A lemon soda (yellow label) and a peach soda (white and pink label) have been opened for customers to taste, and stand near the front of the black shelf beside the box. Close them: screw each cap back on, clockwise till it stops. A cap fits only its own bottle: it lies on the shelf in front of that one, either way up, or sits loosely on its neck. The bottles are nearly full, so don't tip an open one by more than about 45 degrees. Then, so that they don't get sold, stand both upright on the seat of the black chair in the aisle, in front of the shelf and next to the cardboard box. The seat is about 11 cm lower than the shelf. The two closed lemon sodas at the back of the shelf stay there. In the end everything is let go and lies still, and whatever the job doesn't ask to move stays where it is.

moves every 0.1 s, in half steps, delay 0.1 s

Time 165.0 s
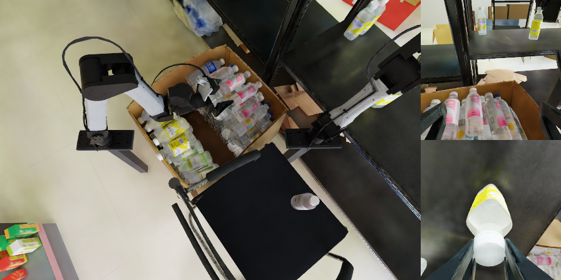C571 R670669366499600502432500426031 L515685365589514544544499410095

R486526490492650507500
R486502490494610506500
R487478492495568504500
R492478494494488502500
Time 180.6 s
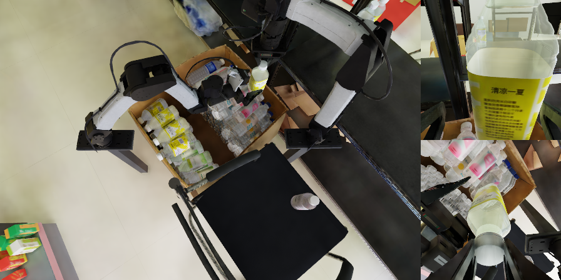C571 R545663378503600497600497492030 L542690379590504544544500410097

R496496495 L437486472498498505500
R495494487 L429486468496496508500
R495492480501500502490 L416488462496496508500
R495494480 L437488473498496505500
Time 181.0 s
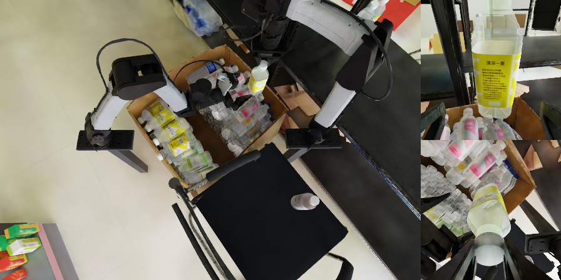C571 R545663378503600498600497492030 L532688373590507542543500409097

R496488459501502504490 L435492478496494508500
R497486437 L426496476493494511500
R499490437501504502490 L433498477493494511500
R506494428498506501490 L450498486494494508500
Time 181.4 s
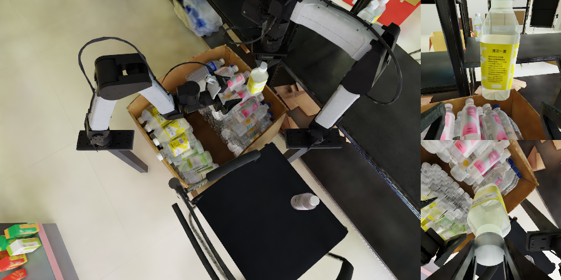C571 R544659373500600501600500495030 L522684367590509542542500409097

R510498420496508499490 L459510493494494508500
R512498409496508499490 L459518493494494508500
R516496407496508501490 L469516496494494508500
R520498408496510501490 L477514500496494506500
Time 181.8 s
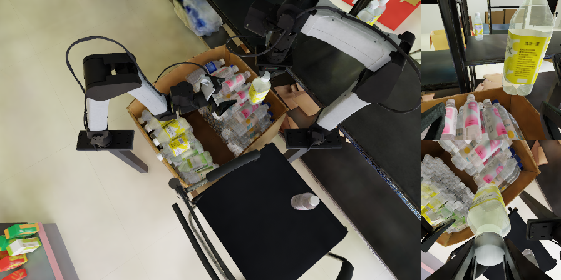C571 R545656360497600502600503496030 L518683365590511541542501409097

R523500409496510499490 L482512502495494504500
R524502411494510500490 L482516502495494504500
R524504413492512503490 L482516504495494504500
R524504413493512505490 L482514504495494504500
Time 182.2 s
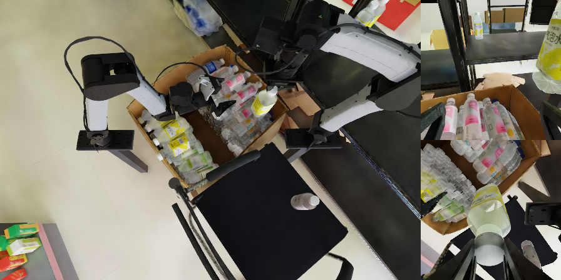C571 R548652346494600502600506497030 L517683365590512542542501409097

R525504410491512505490 L486510503497494503500
R528504412489512506490 L491504503
R529506413487512505490 L496504501
R531508415486510503490
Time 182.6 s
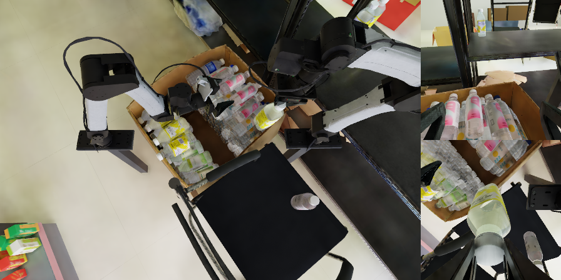C571 R553649330485599501599515498030 L515684365589513544544500410097

R533510414485506501490
R528514424487506498490
R531518425489500493490
R532522423492490490490
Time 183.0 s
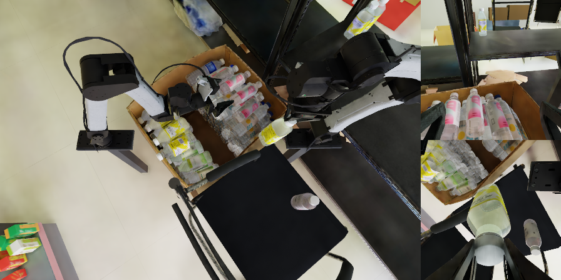C571 R557648318480598495598520502030 L515684365589514544545500411097

R523524445496494489490
R520528448499488485490
R522532443503478484490
R523542428508466480490
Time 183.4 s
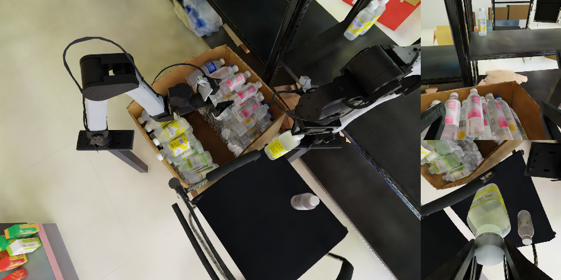C571 R562648309482598491597519512030 L515684365589514544545500410097

R519550423512462479490
R510562422513466478490
R502568423515468482490
R502562440515476482490
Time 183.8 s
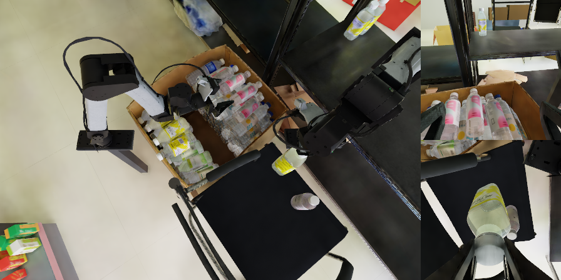C571 R564652296490599491593512535030 L515684365589514544545500410097

R503570448515480484490
R503578448514480486490
R503584448514480486490
R509592461516484486490
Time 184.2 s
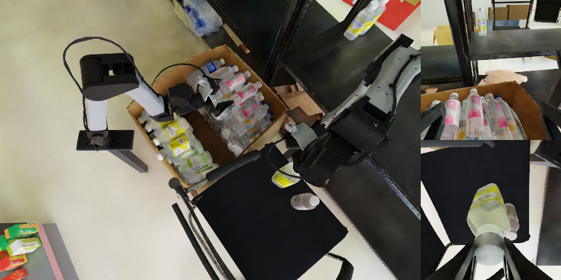C571 R563662285496600495588506548030 L515684365589514544545500410097

R515600469514486486490
R516598473513488489490
R519604483513492489490
R520606491511496490490
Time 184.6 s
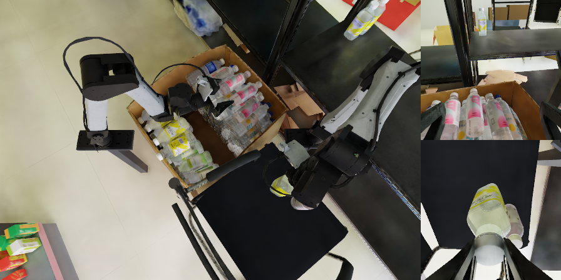C571 R564673280498600497584504553030 L515684365589514544545500410097

R520596497511498490490
R520588503511500490490
R520580503510502492490
R519574506510502492490
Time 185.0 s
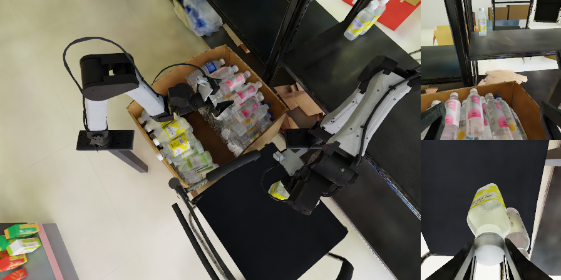C571 R564685278498600497583503556030 L515684365589514544545500410097

R520564508509504490490
R517556511510504492490
R517552511510502492490
R517550511510502492490
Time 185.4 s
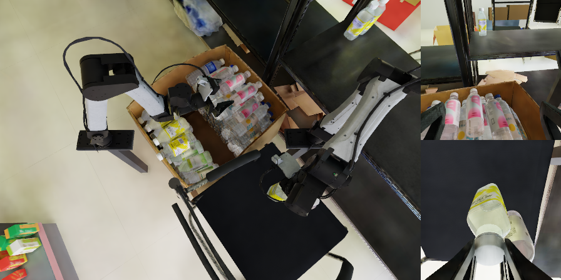C571 R565690277498600497583503555030 L515684365589514544545500410097

R517550511510502492490
R517546511510502492490
R517546511510502492490
R517546511510502492490
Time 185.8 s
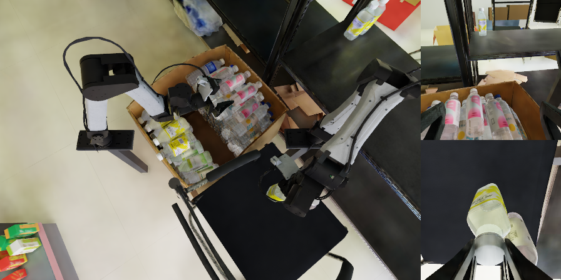C571 R565693277498600498583503555030 L515684365589514544545500410097

R517542513510502492490
R518536515510502492490
R517532513508502493490
R517530511508502493490
